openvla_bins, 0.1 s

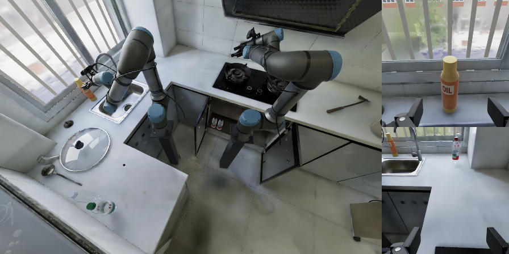R 314 -562 1091, -77 1 64, 38 -79 48, 87. L -754 -332 1067, -80 -12 59, 45 -77 45, 87. Camera 977, -3 -52 -85

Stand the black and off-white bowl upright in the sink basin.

128 128 128 128 128 128 254 141 128 116 128 128 128 255
